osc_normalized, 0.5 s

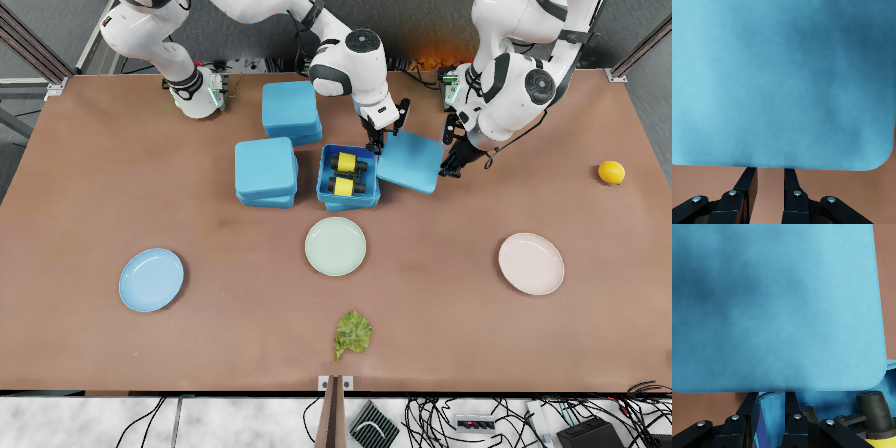R 300 144 170, 9 22 -97, 95 -32 2, 24. L 367 344 152, -7 -19 -98, -96 29 1, 24. Camera 823 19 936, -33 -1 -94, 0 100 -1

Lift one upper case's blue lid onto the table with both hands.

[-0.072, 0.276, -0.224, 0.031, -0.009, -0.059, 0.47, -0.024, 0.302, -0.227, 0.006, -0.011, -0.066, 0.47]
